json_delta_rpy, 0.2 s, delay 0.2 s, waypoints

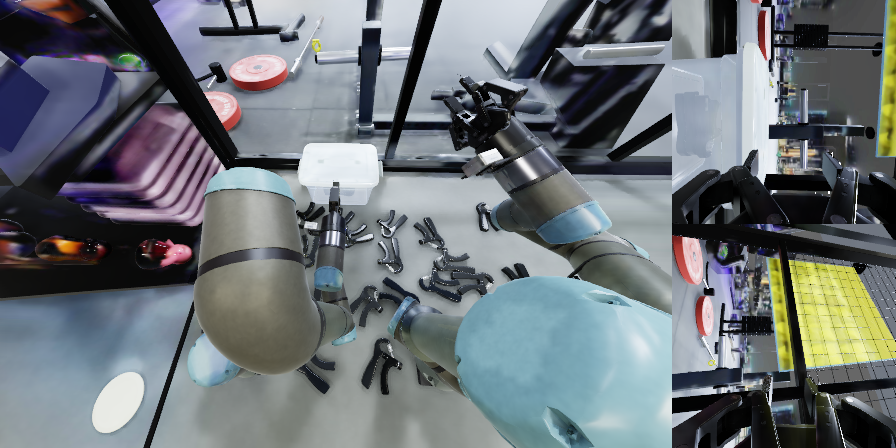R 498 -216 552, 85 48 24, -20 -13 97, 38. L 483 37 254, 100 -2 -1, 1 0 100, 71. Camera 78 5 763, 48 5 -88, 5 -100 -3

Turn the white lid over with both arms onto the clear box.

{"right": {"position": {"x": 0.8, "y": 0.8, "z": 0.5}, "rotation": {"roll": -0.1, "pitch": -0.2, "yaw": 0.0}}, "left": {"position": {"x": -4.4, "y": -1.1, "z": 4.0}, "rotation": {"roll": -0.5, "pitch": 0.0, "yaw": 0.4}, "grip": 0.80}}
